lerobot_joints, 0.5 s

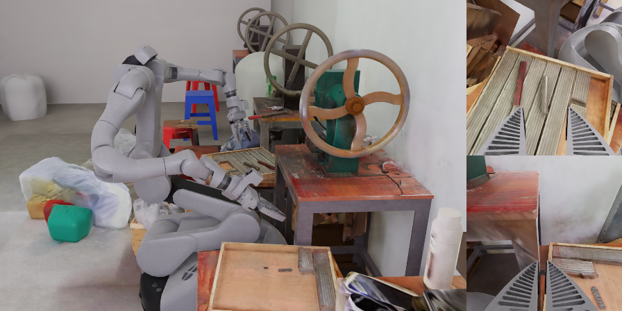R joints -107 -53 2 -125 61 -34 -22, 553 -295 143, 81 11 -57, 13 -99 -1, 11. L joints 146 70 -57 -105 -24 36 -65, 357 491 174, 30 -30 -90, -70 -71 0, 71. Camera 527 -1768 915, -9 93 -34, 99 10 0
{"right_j1.pos": -106.8, "right_j2.pos": -53.3, "right_j3.pos": 2.2, "right_j4.pos": -124.7, "right_j5.pos": 61.4, "right_j6.pos": -33.8, "right_j7.pos": -21.9, "right_grip.pos": 9, "left_j1.pos": 145.9, "left_j2.pos": 69.5, "left_j3.pos": -57.2, "left_j4.pos": -104.6, "left_j5.pos": -23.8, "left_j6.pos": 36.2, "left_j7.pos": -65.3, "left_grip.pos": 59}

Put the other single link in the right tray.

{"right_j1.pos": -111.2, "right_j2.pos": -52.9, "right_j3.pos": 3.3, "right_j4.pos": -117.6, "right_j5.pos": 57.7, "right_j6.pos": -27.4, "right_j7.pos": -16.4, "right_grip.pos": 6, "left_j1.pos": 145.9, "left_j2.pos": 69.5, "left_j3.pos": -57.2, "left_j4.pos": -104.6, "left_j5.pos": -23.8, "left_j6.pos": 36.2, "left_j7.pos": -65.3, "left_grip.pos": 60}
